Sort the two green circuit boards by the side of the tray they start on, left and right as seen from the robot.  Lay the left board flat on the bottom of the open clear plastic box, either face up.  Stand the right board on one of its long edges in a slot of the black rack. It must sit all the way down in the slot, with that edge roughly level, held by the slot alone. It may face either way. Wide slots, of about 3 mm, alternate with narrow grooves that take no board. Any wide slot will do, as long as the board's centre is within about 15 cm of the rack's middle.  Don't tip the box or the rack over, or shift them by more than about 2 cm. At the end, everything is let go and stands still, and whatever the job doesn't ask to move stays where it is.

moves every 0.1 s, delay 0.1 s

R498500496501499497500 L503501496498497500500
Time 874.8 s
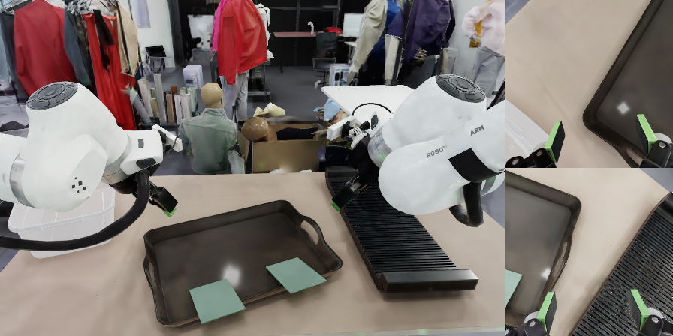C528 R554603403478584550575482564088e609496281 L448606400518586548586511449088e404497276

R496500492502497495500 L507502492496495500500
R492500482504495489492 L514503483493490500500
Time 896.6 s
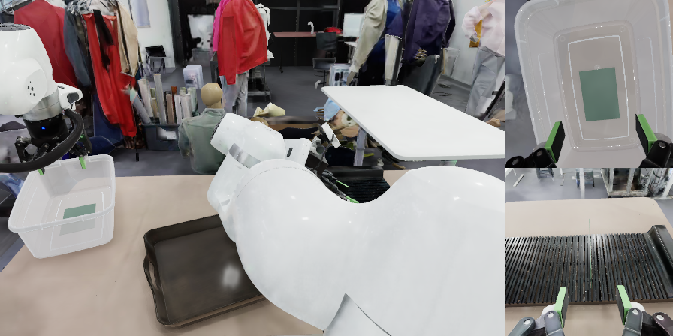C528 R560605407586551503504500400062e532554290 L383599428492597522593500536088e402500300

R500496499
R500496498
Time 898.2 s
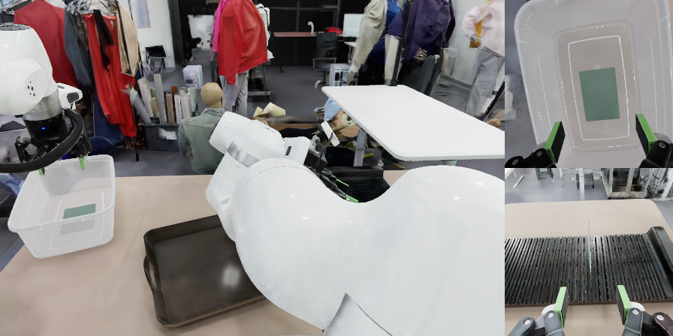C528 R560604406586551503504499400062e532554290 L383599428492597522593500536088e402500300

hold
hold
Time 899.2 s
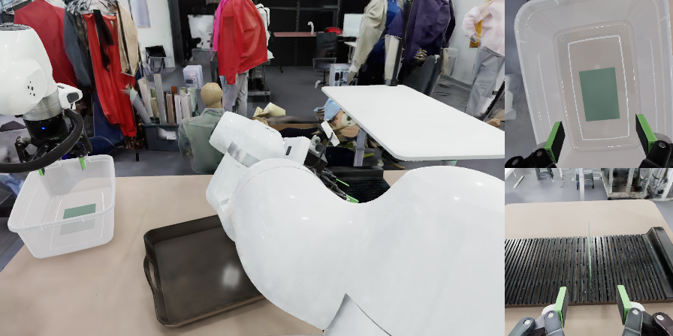C528 R560604406586551503504499400062e532554290 L383599428492597522593500536088e402500300

done
